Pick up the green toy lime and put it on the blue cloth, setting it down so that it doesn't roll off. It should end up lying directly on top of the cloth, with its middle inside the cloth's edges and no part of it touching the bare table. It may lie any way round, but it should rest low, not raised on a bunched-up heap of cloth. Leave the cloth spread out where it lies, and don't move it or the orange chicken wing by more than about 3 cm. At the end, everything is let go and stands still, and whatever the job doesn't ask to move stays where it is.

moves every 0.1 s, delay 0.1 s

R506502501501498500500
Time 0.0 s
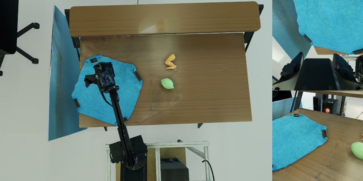C583 R460693275464590475408471528056

R513502505503497499500
R523506505504492498500
R532509505506488497500
R537510506507487497500
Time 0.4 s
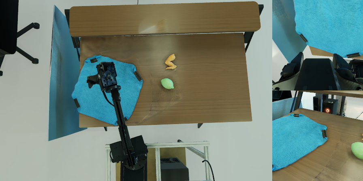C583 R464695275468591475406470514056

R537509506507486497500
R537509507507486497500
R538510507508486497500
R538510506508487497500
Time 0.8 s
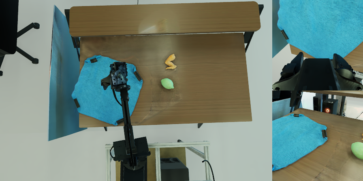C583 R478700276476594475405472486056

R538510507508487497500
R537510507508486496500
R538510506508486496500
R538511506508486497500
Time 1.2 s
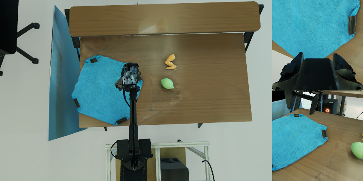C583 R491705278485597480411477460056

R538510506508486497500
R539511505507486496500
R539512505507486496500
R537512505507487497500
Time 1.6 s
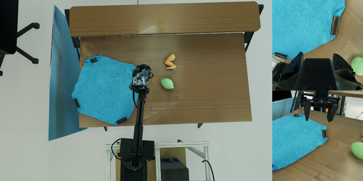C583 R504709280492599487424485436056

R534510504506489497500
R527508503504493497500
R522508503503494498500
R521507503504494498500
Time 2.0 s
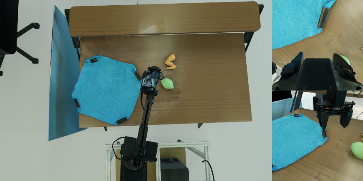C583 R514712281495600494437492423056

R519506502503496498500
R516505502503497498500
R514504502503497498500
R513504502502498498500
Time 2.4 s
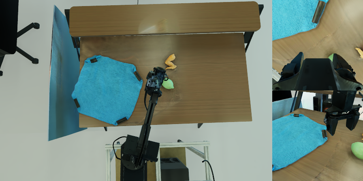C583 R519714282497600497444496417056

R513504502502498498500
R513503502502498498500
R508502502
R505500503501500499500
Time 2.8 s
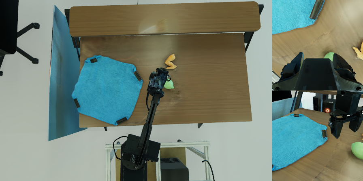C583 R522715282498600499448498415056

R504500503
R504499503
R504500502
R504500502
R505500502
R505500503
R505499503
R504500502
R504500502
R504500502
R504500502
R504500502
R505499502
R504499502
R504499502
R504500503
R504500502
R504500502
R504499503
R505499503
R505499502
R504500502
R504500502
R504500502
R504499503
R513498504502502498500
R521498503502502498500
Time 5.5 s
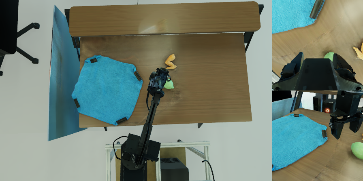C583 R522715282498600498449497414056

R529503502502502499500
R535506502502503499500
R529516501501503499500
R519522500500503499500
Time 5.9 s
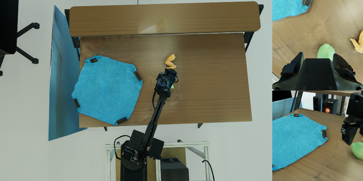C583 R530717282498600499449498414056

R510525499
R506525500
R505521498
R504518499
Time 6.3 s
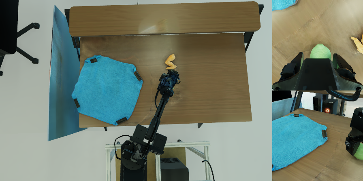C583 R533726283499600500448499415056

R505511501
R505508500
R505505500500501500460
R505502500500501500460
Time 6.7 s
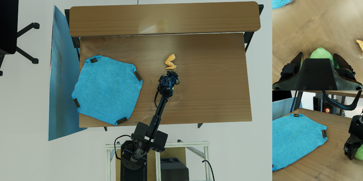C583 R533730283498600499448498415049

R505502500501501499460
R505501501501501499460
R505501500501502499461
R505501501501502499461
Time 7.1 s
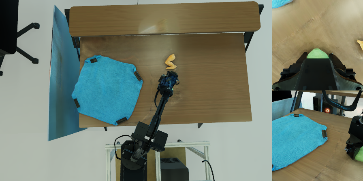C583 R533730283498600499448498415041

R505495502
R505488503502501499490
R502476504504501498490
R500465505504501498490
R489461506505500498490
R480466505504500498490
